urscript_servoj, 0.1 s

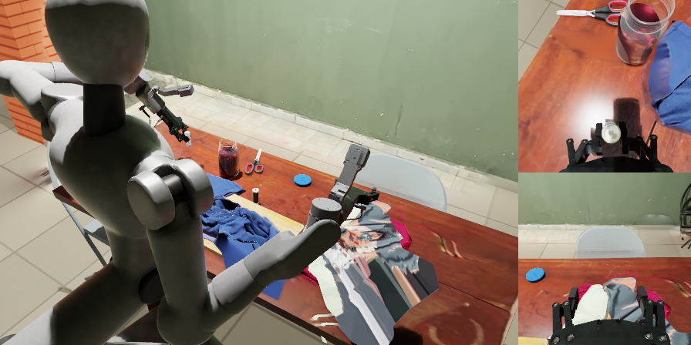R joints -5 9 34 -125 -3 49 52, 461 -325 239, 92 26 -30, 27 -96 -1, 70. L joints -77 86 94 -98 -54 26 -41, 419 352 114, 40 -44 -81, -74 -67 0, 19. Camera -295 -740 891, 57 57 -59, 71 -70 0
servoj([-0.0787, 0.1573, 0.5936, -2.1842, -0.0536, 0.8502, 0.9147]) # right
rq_move(0) # right
servoj([-1.3419, 1.4977, 1.6351, -1.7022, -0.9377, 0.4604, -0.7089]) # left
rq_move(186) # left

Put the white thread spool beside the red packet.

servoj([-1.3038, 1.4556, 1.6692, -1.4808, -0.8870, 0.2841, -0.8272]) # left
rq_move(255) # left
